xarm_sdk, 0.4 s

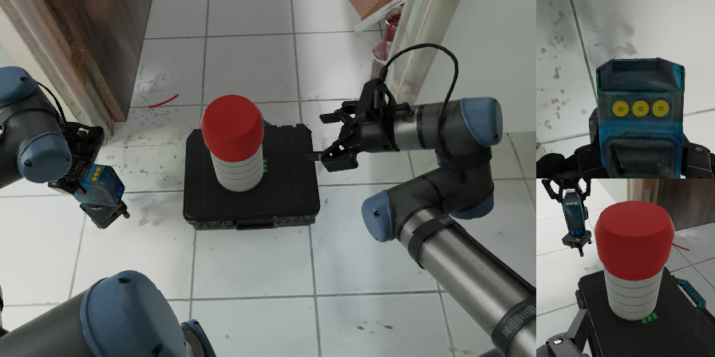R 466 -67 353, 27 80 -53, 95 -32 0, 88. L 446 437 222, 0 0 -100, -99 15 0, 55. Camera -4 2 1036, 48 3 -87, 1 -100 -2
right.set_servo_cartesian([466.3, -66.5, 353.5, -179.8, -57.9, 71.0])
right.set_gripper_position(850)
left.set_servo_cartesian([446.1, 436.9, 222.1, 179.9, -0.1, -98.4])
left.set_gripper_position(529)

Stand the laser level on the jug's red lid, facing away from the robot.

right.set_servo_cartesian([466.1, -66.4, 353.4, -179.9, -57.9, 71.2])
left.set_servo_cartesian([450.8, 416.0, 328.8, 179.9, -0.2, -112.4])
left.set_gripper_position(140)
